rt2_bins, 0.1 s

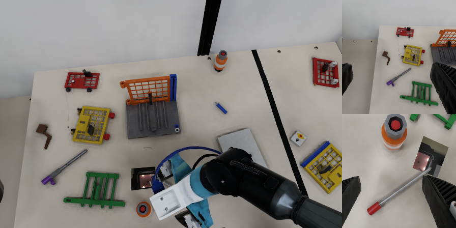R 176 -32 72, -4 39 -92, 94 33 10, 83. L 207 282 340, 79 -4 -61, -2 -100 4, 97. Camera 119 -21 686, 41 -5 -91, -13 -99 0

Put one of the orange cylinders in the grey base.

0 126 131 130 135 132 122 31 128 128 128 128 128 128 1
